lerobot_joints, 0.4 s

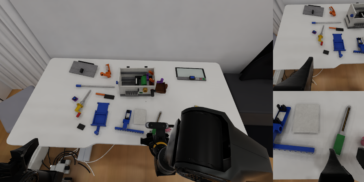R joints 74 131 -33 69 -43 3, 198 -85 52, 64 2 -77, 1 -100 -1, 40. L joints -2 -2 -28 1 73 -3, 84 305 340, 76 0 -65, -2 -100 -2, 100. Camera 22 -2 684, 54 2 -84, 3 -100 0
{"right_j1.pos": 74.4, "right_j2.pos": 131.2, "right_j3.pos": -33.4, "right_j4.pos": 69.0, "right_j5.pos": -43.4, "right_j6.pos": 3.4, "right_grip.pos": 40, "left_j1.pos": -2.0, "left_j2.pos": -2.4, "left_j3.pos": -28.4, "left_j4.pos": 1.2, "left_j5.pos": 72.8, "left_j6.pos": -3.3, "left_grip.pos": 100}

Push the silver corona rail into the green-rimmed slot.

{"right_j1.pos": 75.9, "right_j2.pos": 131.8, "right_j3.pos": -34.6, "right_j4.pos": 72.6, "right_j5.pos": -42.0, "right_j6.pos": 0.5, "right_grip.pos": 40, "left_j1.pos": -2.0, "left_j2.pos": -2.4, "left_j3.pos": -28.4, "left_j4.pos": 1.2, "left_j5.pos": 72.8, "left_j6.pos": -3.3, "left_grip.pos": 100}
